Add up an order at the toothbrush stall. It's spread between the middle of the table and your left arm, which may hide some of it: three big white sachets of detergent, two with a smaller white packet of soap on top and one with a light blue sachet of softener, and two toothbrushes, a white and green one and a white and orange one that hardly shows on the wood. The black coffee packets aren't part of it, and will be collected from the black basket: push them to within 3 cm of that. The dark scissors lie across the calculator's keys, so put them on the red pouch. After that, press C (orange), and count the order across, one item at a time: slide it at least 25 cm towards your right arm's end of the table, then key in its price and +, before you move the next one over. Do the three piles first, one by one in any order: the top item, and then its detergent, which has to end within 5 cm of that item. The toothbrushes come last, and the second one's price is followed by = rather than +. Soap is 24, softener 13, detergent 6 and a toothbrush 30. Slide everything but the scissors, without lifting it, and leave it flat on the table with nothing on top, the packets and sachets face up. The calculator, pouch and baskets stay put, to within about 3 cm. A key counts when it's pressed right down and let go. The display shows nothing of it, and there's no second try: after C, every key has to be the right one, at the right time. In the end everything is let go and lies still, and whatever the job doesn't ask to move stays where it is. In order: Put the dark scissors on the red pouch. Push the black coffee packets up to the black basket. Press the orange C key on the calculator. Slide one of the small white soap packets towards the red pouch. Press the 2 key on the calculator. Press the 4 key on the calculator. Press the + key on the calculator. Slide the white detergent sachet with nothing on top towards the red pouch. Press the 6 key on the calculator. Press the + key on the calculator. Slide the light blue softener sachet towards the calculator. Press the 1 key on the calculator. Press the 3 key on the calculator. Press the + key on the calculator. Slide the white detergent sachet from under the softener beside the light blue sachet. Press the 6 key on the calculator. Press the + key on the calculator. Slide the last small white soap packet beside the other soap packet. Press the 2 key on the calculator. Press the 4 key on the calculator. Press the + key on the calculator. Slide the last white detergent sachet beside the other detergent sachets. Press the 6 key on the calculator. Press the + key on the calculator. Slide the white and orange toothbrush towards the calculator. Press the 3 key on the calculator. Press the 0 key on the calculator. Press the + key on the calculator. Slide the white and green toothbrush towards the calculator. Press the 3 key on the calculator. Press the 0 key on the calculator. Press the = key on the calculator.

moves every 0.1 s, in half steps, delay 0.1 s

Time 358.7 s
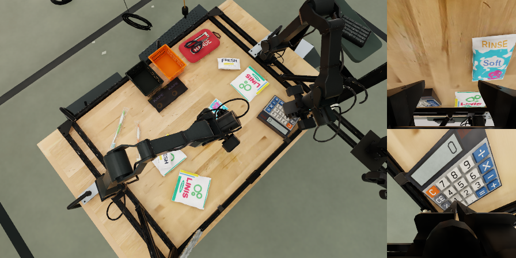C576 R609711320500600502480499598000 L528703299536588532434500576077

R413444513500530500500 L427506396491504513500
R381464518500534500540 L426508392491504513500
R368488520500532500540 L427506393491504513500
R359500521500532500540 L427506393489504512500
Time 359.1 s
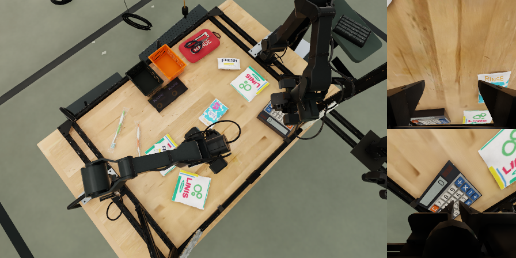C576 R591703323501600502501498600019 L514703278529592525437499577077

R361498522500532500535 L427506393489504512500
R362498521500532500522 L426506394491504513500
R362498521500532500510 L426506394491504513500
R361500519500532500500 L426508394491504513500
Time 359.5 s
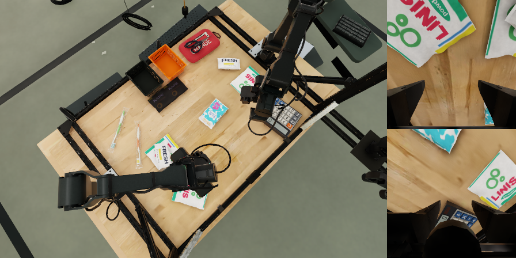C576 R563703326501600501523499597063 L499704257521596518439499579077

R361500522500532500500 L426508394491504513500
R359500521500532500500 L430516399489504512500
R362500521499532499500 L436526407489504512500
R368512520500532500500 L456526436492502509500
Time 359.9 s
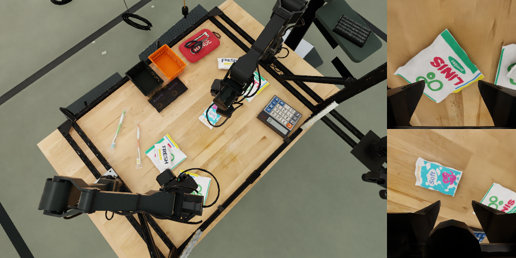C576 R531703331501600501547499588064 L484707234513599510441499581077

R376528517500532500500 L473518462496502504500
R413530510500522500500 L487510485
R447526508500514500500 L495504493
R478514504500506500500
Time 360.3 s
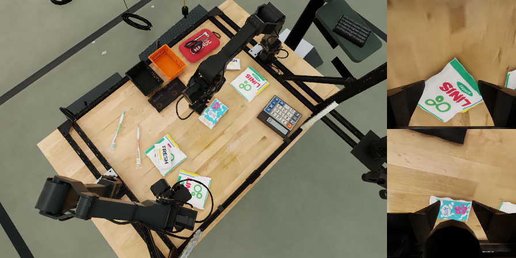C576 R514708334502600501560498580064 L480709229511599508442500582077

R492506500
hold
hold
hold
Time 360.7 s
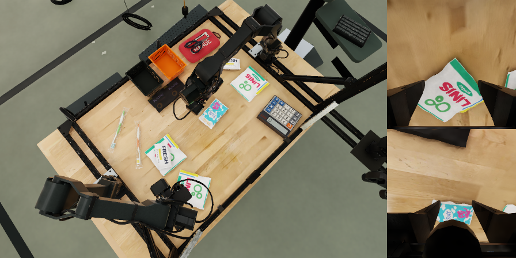C576 R512709334502600501561498579064 L480709229511599508442500582077

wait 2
R500516500499502501500
R503534500499504501500
R506548500500506500500
R504552498500506500500
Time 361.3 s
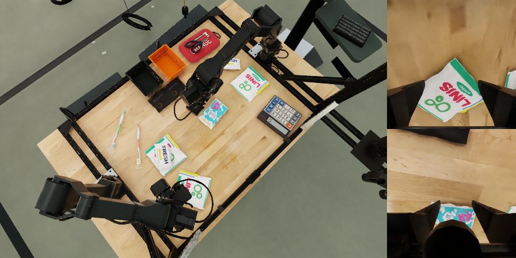C576 R512713334501600501562499578064 L480709229511599508442500582077

R508542494
R515526489
R522510482
R526504478
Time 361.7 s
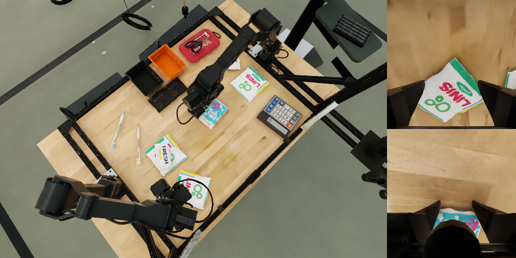C576 R514720332501600501564498577064 L480709229511599508442500582077

R539502466500496500500
R552500452499494499500
R565500443500492500500
R571498440500492500500
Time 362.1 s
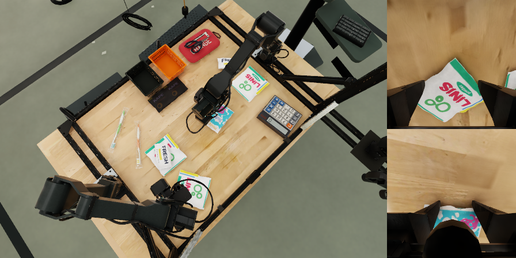C576 R523721325502600501562498579064 L480709229511599508442500582077

R574498440500492500500
R575498441500494500500
R575498441500494500500
R577500443
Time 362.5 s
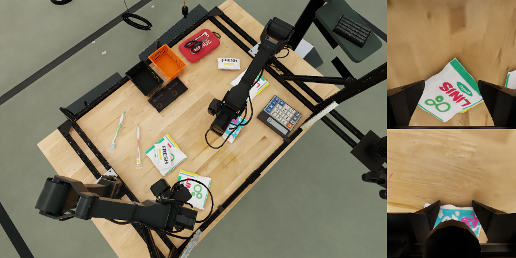C576 R540720311501600501557498582064 L480709229511599508442500582077

R577500443500496500500
R577500445500494500500
R578498447
R578498447500496500500
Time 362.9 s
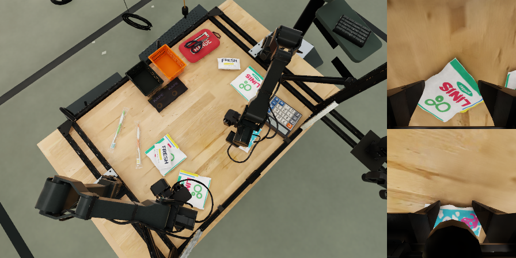C576 R553720302501600501554498584064 L480709229511599508442500582077

R562500459
R543500471
R505486494
R483470509499498501500
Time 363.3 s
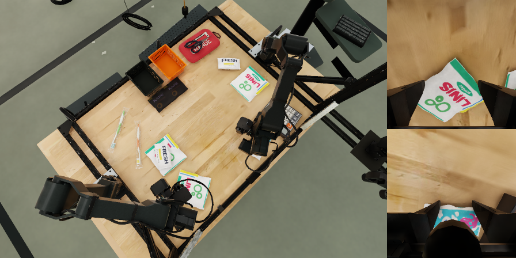C576 R564720295501600502554498584064 L480709229511599508442500582077

R481434524499478501460
R493404531500458500460
R549432542500450500460
R596474549500452500468
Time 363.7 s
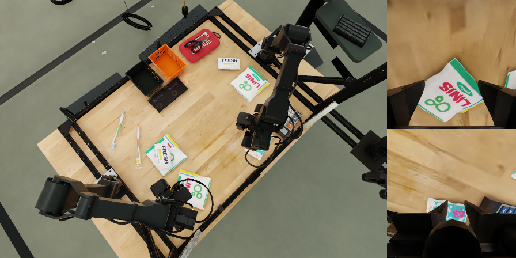C576 R564705301501600501533498594021 L480709229511599508442500582077

R623502549500454500480
R618500548500456500500
R620502550500456500500
R617502550499456499500
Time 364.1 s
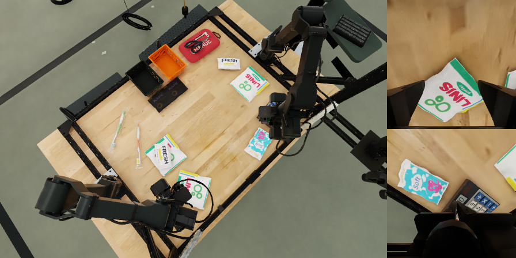C576 R589705311501600502503498600000 L480709229511599508442500582077

R611518547500460500500
R605534545500464500500
R571542529500478500500
R536544517500492500500
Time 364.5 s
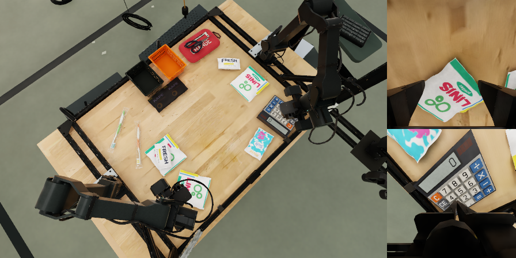C576 R607710319500600502480498598000 L480709229511599508442500582077

R510528507
R504510501
hold
hold
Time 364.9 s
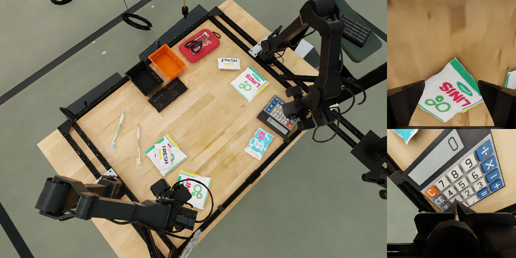C576 R610714320500600502479499598000 L480709229511599508442500582077

hold
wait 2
R500512500
R499526501
R499522501
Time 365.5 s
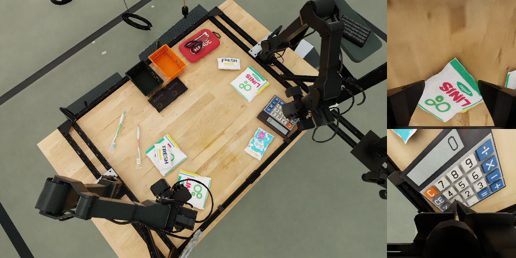C576 R610716320500600502479498598000 L480709229511599508442500582077

R499512501
R501490501
R500476503
R474478522
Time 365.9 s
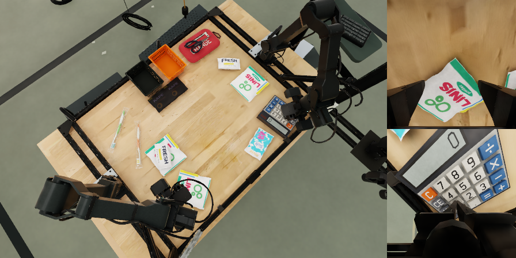C576 R610715320500600502479499598000 L480709229511599508442500582077

R450490543
R444504549
R452510543
R473516524
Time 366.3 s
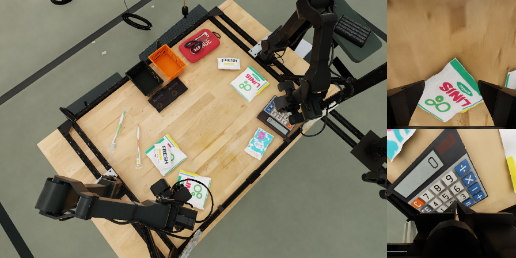C576 R601714328500600502479498598000 L480709229511599508442500582077

R490520508
R500514500
R500510500
R500492503
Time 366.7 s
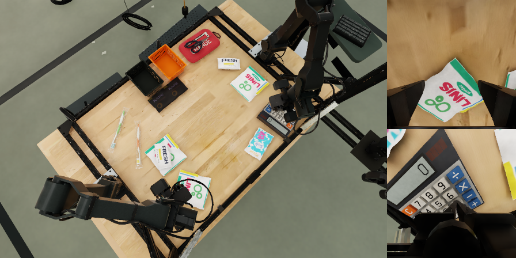C576 R599717329500600501478499598000 L480709229511599508442500582077

R500474503
R495486538
R489506574
R491522557
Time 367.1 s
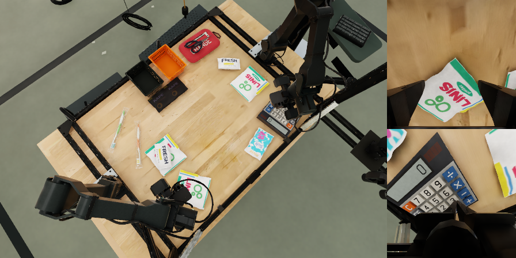C576 R598715334500600502478499598000 L480709229511599508442500582077

R497520519
R501512499
R500508500
R500490503
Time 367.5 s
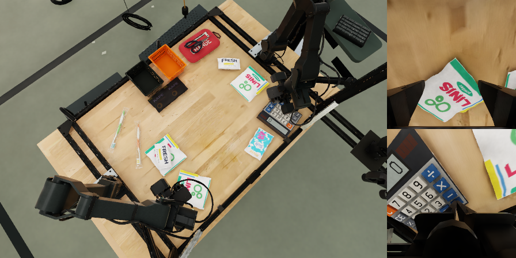C576 R597718339500600501479499598000 L480709229511599508442500582077

R500476503
R500480497
R500492500
hold
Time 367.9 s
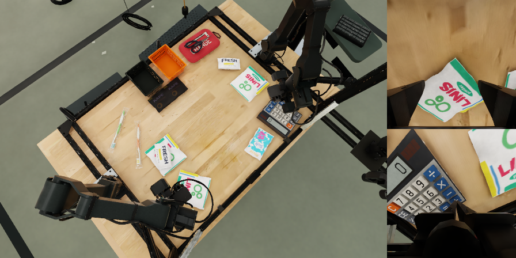C576 R597715339500600502479498598000 L480709229511599508442500582077

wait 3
R494496468 L503514500500496500500
R490490437 L504532498499490501500
R488494427 L507546498499488501500
R489502438 L507552498500488500500
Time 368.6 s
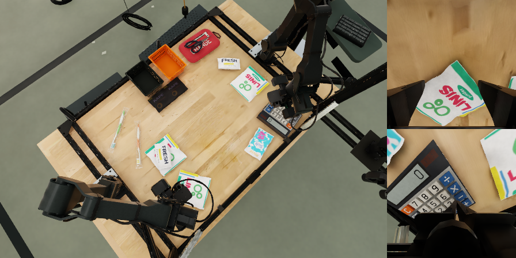C576 R596714331500600501479499598000 L481713229510599508439500579077

R493504466 L510542504501494501500
R499500489 L516526509
L526510513501496499500
L530502514501490499500
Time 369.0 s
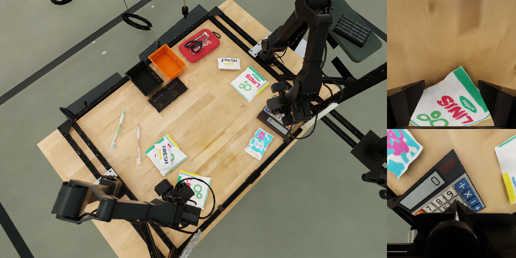C576 R595714325500600501479499598000 L483720230509599509436499577077

L549498520503474497500
L565498527503462497500
L575500539503456497500
L580498549503456497500
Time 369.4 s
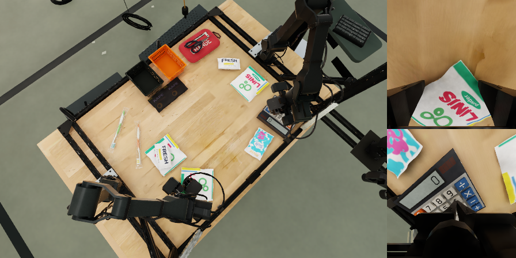C576 R595714325500600502478499598000 L496720235509599513420499560077

L575498560504460496500
L568498565506466497500
L560500571504472498500
L557498577504476498500
